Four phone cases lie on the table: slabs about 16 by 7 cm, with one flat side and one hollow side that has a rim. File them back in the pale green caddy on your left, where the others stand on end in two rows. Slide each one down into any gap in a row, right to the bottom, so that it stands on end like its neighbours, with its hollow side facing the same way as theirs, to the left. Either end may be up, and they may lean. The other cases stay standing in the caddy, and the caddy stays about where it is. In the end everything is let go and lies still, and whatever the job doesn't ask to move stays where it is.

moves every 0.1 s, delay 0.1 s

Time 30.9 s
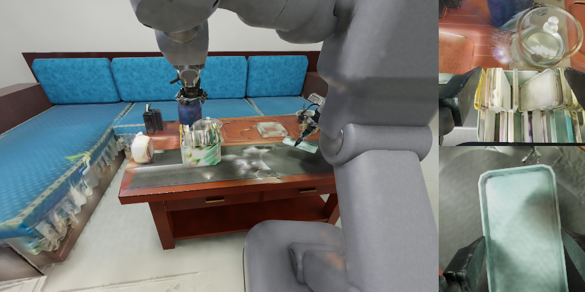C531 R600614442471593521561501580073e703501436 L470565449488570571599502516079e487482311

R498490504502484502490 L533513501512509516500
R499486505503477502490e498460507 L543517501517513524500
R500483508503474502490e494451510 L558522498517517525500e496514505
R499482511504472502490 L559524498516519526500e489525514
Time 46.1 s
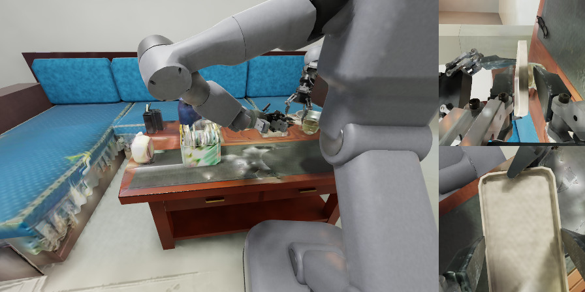C531 R589583446470586460409487540073e692488443 L587581434590522537481598489017e472512347

L499499500500500500488
L499500500500500500493
R500500500500499500516 L499500500500500500493
R500499500500499500516 L499500500500500500493
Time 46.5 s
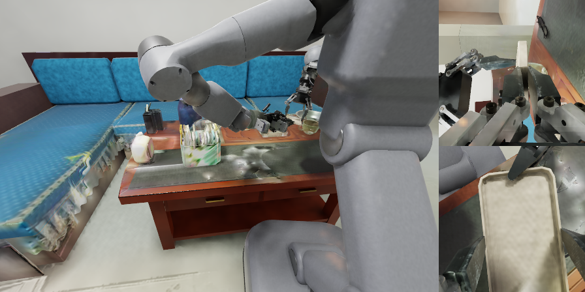C531 R589583446470586460409487540074e692488443 L587581434590522537481598490008e472512347

R505495502500500500513
R510490504500500500505 Le497496505
R523482507 L493497501498497498493e495488504
R533476508 L486495501496494497493
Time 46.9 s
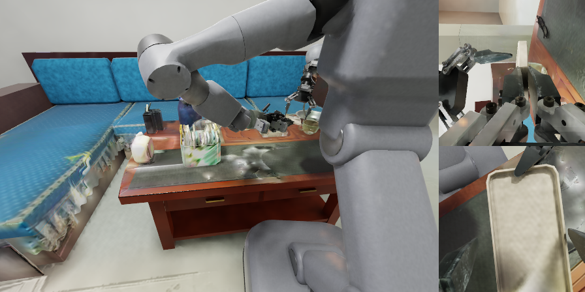C531 R592580447470586459409487540088e695486442 L586580434590521537482598489008e472510347

R544478508 L471491501491488493493
R550482505e535481477 L459485501488483490493
R550485503e533482476 L452486499486481489493
R548487503 L450484498485480488493
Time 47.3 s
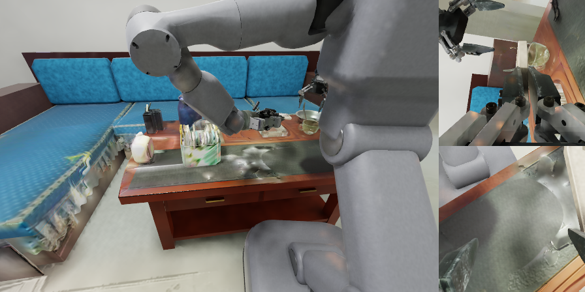C531 R610572450470586459409487539088e706480436 L573575435583516553498597474008e469498345

R534489502 L448483498484479488493
R521490503 L447482500484478488493
R508494501e501485497 L448481501485478488493
R503498500e497484500 L448480501486479487493
